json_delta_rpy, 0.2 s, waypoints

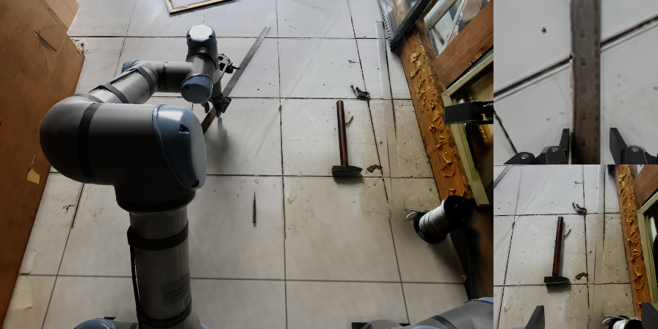R 378 -362 434, 49 -1 -87, 1 -100 1, 88. L 701 151 17, 0 0 -100, -42 -91 0, 41. Camera 41 18 892, 46 1 -89, 2 -100 -1

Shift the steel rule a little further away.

{"left": {"position": {"x": -0.9, "y": 0.0, "z": -5.0}, "rotation": {"roll": 0.0, "pitch": 0.3, "yaw": -0.1}}}
